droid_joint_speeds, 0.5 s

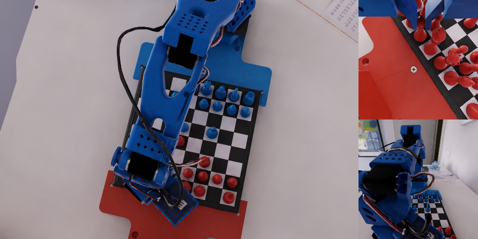R joints 9 55 -36 71 -23, 272 -45 31, 1 1 -100, -80 60 0, 6. Camera 329 11 701, -23 -5 -97, -20 98 0

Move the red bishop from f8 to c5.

[0.00, -0.08, -0.08, 0.16, 0.00, 0.98]
